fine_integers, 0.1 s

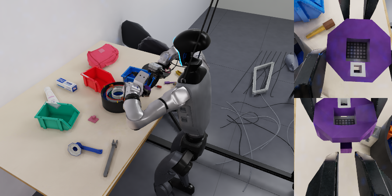R 212 -13 152, 10 79 -61, 99 -4 11, 14. L 212 36 157, 6 -81 -59, -99 2 -12, 52. Camera -285 827 881, 40 -66 -64, -85 -52 0
21233,-1280,15246,-16989,-17246,-9420,1412,21221,3568,15710,16181,-17512,9455,5184

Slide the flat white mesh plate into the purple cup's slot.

21283,-1577,15258,-16916,-17401,-9489,1203,21331,3729,15631,16270,-17438,9379,1123
